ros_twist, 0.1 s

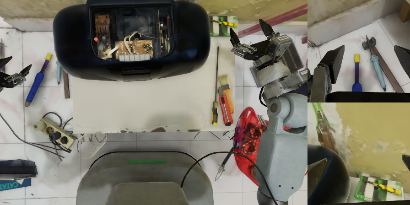R 540 -310 380, 92 30 -25, 30 -95 -2, 101. L 440 480 236, 73 -21 -65, -38 -92 -12, 70. Camera 297 4 874, -2 -5 -100, 0 -100 5

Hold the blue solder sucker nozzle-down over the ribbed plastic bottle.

right_twist: {linear: {x: 0.000, y: 0.000, z: 0.000}, angular: {x: 0.00, y: 0.00, z: 0.00}}
right_gripper: {position: 0.101}
left_twist: {linear: {x: -0.110, y: 0.127, z: -0.215}, angular: {x: 0.21, y: 0.78, z: 0.04}}
left_gripper: {position: 0.070}
